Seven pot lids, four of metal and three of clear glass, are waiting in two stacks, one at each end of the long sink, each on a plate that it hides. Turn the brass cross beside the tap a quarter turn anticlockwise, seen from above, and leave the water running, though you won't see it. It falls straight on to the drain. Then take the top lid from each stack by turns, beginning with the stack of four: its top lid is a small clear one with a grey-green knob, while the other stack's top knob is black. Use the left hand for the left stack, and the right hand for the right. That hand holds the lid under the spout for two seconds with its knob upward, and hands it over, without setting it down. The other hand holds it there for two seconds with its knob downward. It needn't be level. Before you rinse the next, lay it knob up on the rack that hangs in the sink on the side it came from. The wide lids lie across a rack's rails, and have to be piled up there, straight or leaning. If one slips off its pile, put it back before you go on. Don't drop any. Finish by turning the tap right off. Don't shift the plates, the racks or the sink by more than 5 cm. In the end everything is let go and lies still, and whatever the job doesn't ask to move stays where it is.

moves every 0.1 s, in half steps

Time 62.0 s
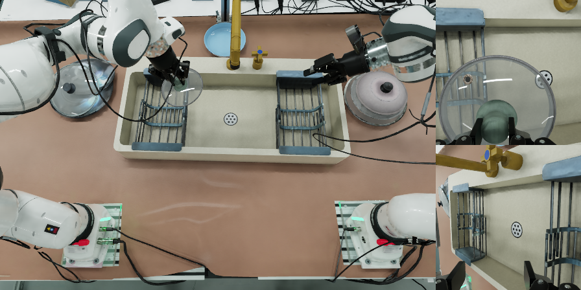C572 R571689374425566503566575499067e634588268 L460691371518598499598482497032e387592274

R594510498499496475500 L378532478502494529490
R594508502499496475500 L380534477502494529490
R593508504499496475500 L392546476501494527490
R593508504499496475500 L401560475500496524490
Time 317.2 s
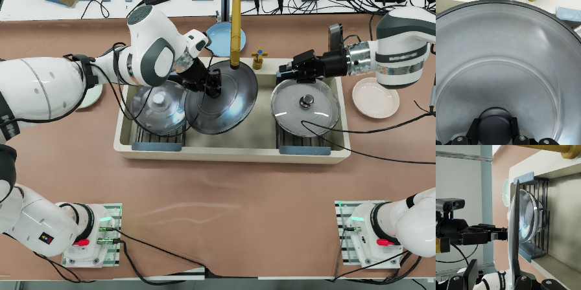C572 R543670367407536502536593500042e640588268 L493693364546589499589454497038e393594277

R501496498 L556486526497496492490
R501496498 L556486526498496490490
L552486527497494492490
L545484526497496492490
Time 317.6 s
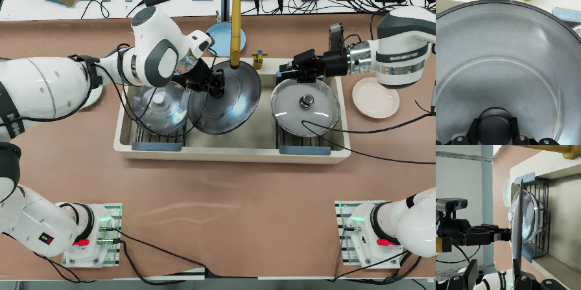C572 R543669367407535502535594500042e640588268 L496693364547588499588453497038e394594278

L541484526496496494490
L539482525498496495490
L537482524498496495490
L535482523498496495490
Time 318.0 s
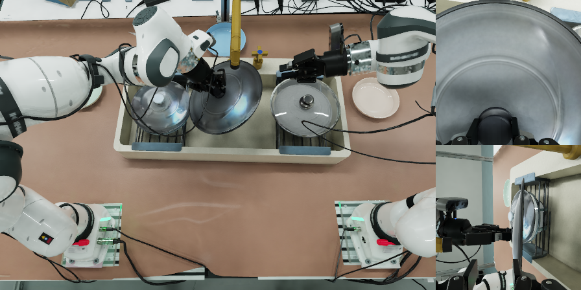C572 R543669367406535502535594500042e640588268 L497693364547588499588453498038e394595279

L532482522498496495490
L526484521498496495490
L517486515
L507488508
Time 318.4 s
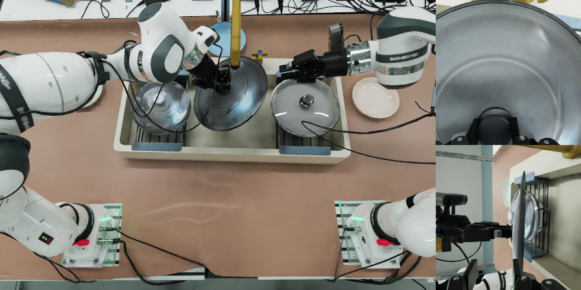C572 R543669366407536502536593500042e640588268 L501692367549587499587451500038e396596282

L499492502
L495494497
L492498494
L492498494
L492498494
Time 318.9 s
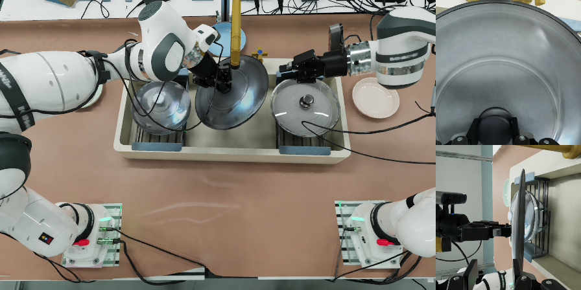C572 R543669366407536502536593500042e640588267 L501691368550587499587450500038e396596282

L492498494
L494498495
L494498495
L494498495
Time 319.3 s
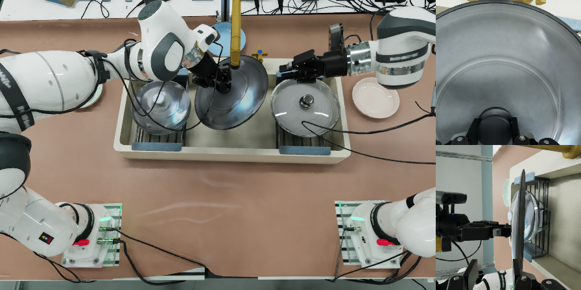C572 R543669366407536502536593500042e640588267 L501691368550587499587450500038e396596282

L495498496
L495500496
L495502496
L495504497
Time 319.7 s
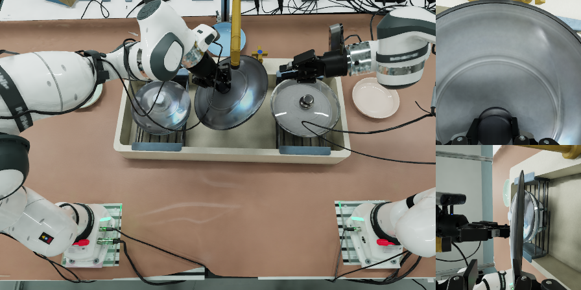C572 R543669366407536502536593500042e640588267 L501691367549587499587451500038e395596282

L496502498
hold
hold
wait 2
R476508500 L498500504502500490490
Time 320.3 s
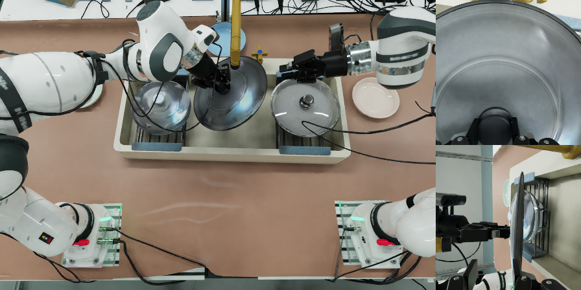C572 R543669366407536502536593500042e640588267 L500691367550587499587450500038e395596281

R453518500 L496500505503500479490
R432526503 L490502506504500473490
R418536505 L484504506505500471490
R417542512 L485504504505500480490
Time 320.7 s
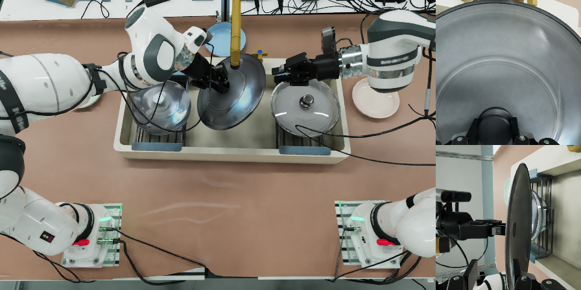C572 R536670364406535502535594498042e638588268 L500691368561579499579439501038e394595281

R418542519 L491502500505500489490
R426538525
R434534528504498500500 L503496499
R450528527506498501500 L504496500
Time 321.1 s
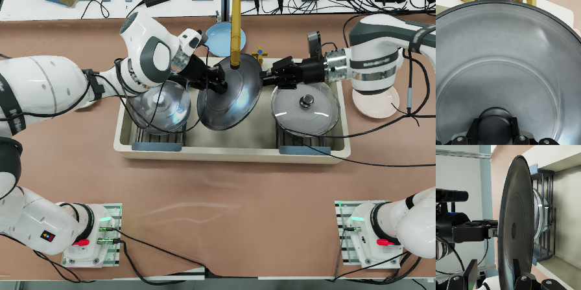C572 R528674364407536502536593497042e635588272 L499691367563577500577437500038e393595280

R464522525506498501500 L504496502
R474516523506498501500
R479512521506498501500
R479512521506498501500
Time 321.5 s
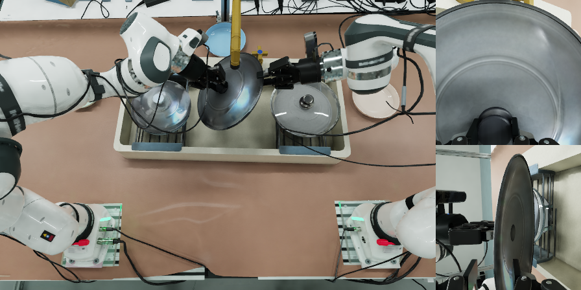C572 R526675364407536502535593498042e633589274 L499691368564577500577436500038e393595280

R480512519506498501500
R483514518504498500460
R487512514503498499460
R493508510501500498460
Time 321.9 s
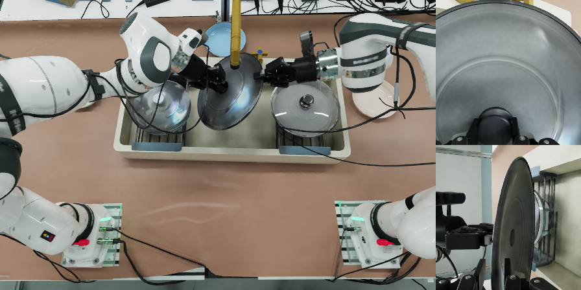C572 R524676366407536501536593500016e631589276 L499691368564577500577436499038e393595280

R499502506500500500476
R502496501500500500493
R504492497
R504490497
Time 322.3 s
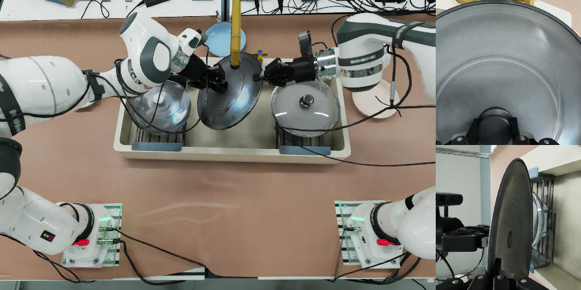C572 R524677367407536501536593500004e630590277 L499691368564577501577436500038e393595280

R504490497
R504490497
R504490497
R504492497
R504492497
R504492497
R504492497
R504494497 L502502496499500502527
R504496497 L502504496497500501527
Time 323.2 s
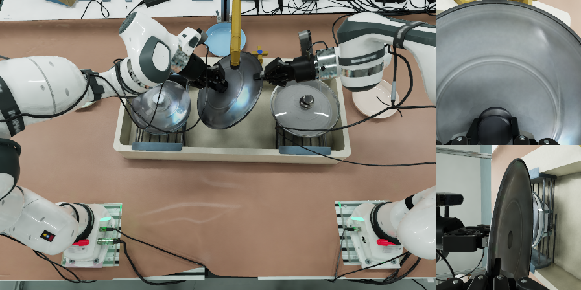C572 R524677367407536502536593501004e630590277 L499690368564577501577436499041e393594279

R504496497 L502506496497500501527
R502498496 L498506499497500501519
R499498493 L496508505497500501508
R498498490 L493508506
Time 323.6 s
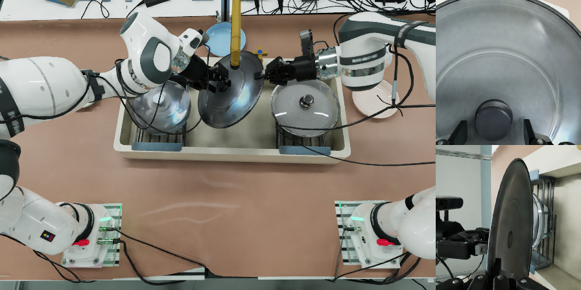C572 R524677368407536502536593500004e631590277 L500690367564577500577436499064e393594279

R498498490 L494508508
R498498490 L494508508
R498500490 L495508506
R499502493 L497506505
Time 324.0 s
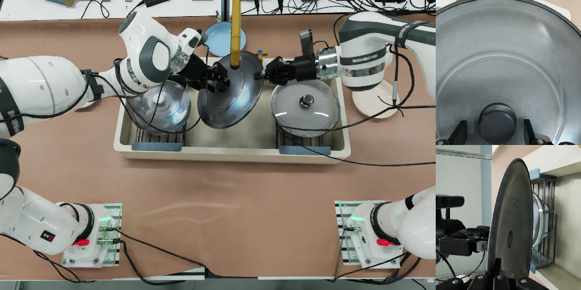C572 R524676367407536502536593500004e631589277 L499690367564577500577436499065e393594279

R500502496 L501506503
L503504504
L488484503
L472464502
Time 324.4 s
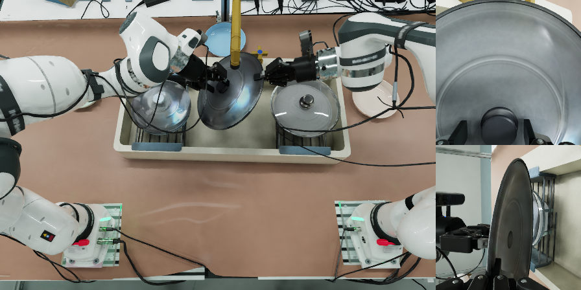C572 R524676367407536501536593500004e631589277 L498691367564577500577436500065e392594279

L457444502
L446428501
R522484486501494494496 L440420496
R542468471500488487496 L436420494
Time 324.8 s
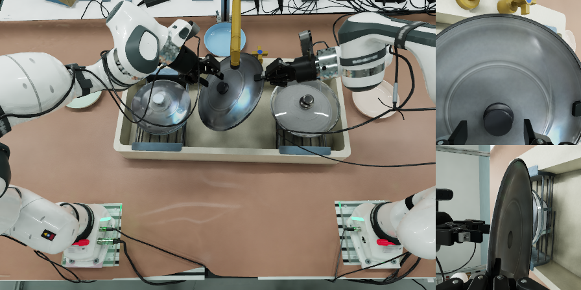C572 R525676366408538499538592501004e632589275 L493682369565576499576435500065e389593276

R557450458500482482496 L434426489
R567436452502480481496 L433432488504498506500
R569432448503478479496 L433436488504498506500
R566436445505476476496 L432438485502498505500
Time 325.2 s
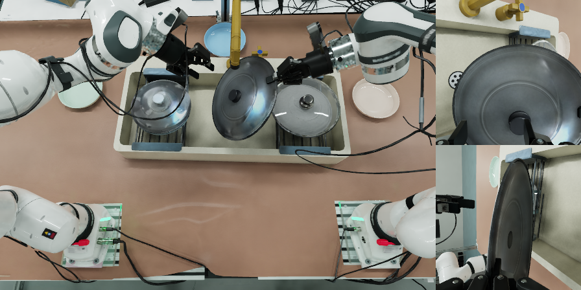C572 R534668358414549488549587507004e638588268 L486672369565576499576435500065e386591270

R559440441507472472496 L447458486
R550442442507470470496 L460478486
R535442444510468469496 L476494486502498505500
R523442451511466468496 L482504487502500505500
